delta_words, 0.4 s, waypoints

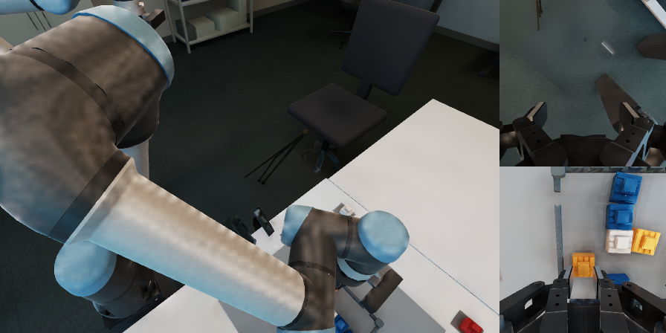R 212 655 169, -1 100 0, -79 0 -61, 25. L -337 405 771, -2 100 -1, -17 -1 -99, 85. Camera 712, 0 77 64, 100 0 0

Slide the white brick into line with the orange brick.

R left 18 up 2 near 63 cw 2 L right 0
